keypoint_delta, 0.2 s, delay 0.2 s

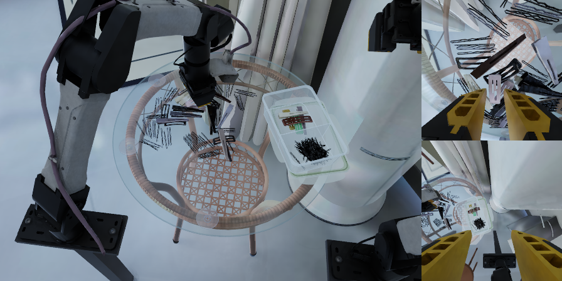R 312 386 439, 7 89 45, 99 -3 -11, 60. L -31 669 568, -2 100 -1, 43 0 -90, 26. Camera 695, 0 84 55, 100 0 0

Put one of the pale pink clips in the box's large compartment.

R500500500504500500495501501 L499502501499500504503500495
